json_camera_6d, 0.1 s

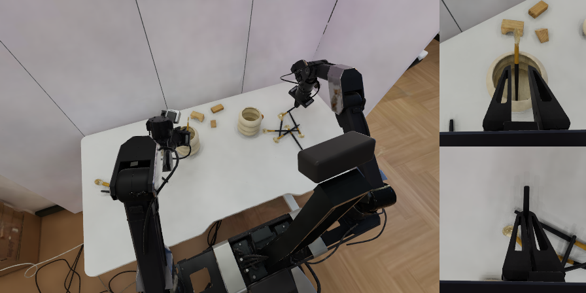R 368 -197 1027, 8 36 93, 62 72 -32, 5. L -143 -65 816, 18 -44 88, 98 18 -11, 21. Camera 802, 0 -55 -83
{"right": {"position": [0.368, -0.197, 1.027], "rotation": [0.783, -0.599, 0.165, 0.617, 0.717, -0.325], "gripper": 0.005}, "left": {"position": [-0.143, -0.065, 0.816], "rotation": [0.110, -0.882, -0.459, 0.977, 0.181, -0.114], "gripper": 0.021}}

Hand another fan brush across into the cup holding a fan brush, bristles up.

{"right": {"position": [0.368, -0.197, 1.027], "rotation": [0.783, -0.600, 0.165, 0.617, 0.717, -0.325], "gripper": 0.000}, "left": {"position": [-0.143, -0.065, 0.816], "rotation": [0.110, -0.882, -0.459, 0.977, 0.181, -0.114], "gripper": 0.023}}
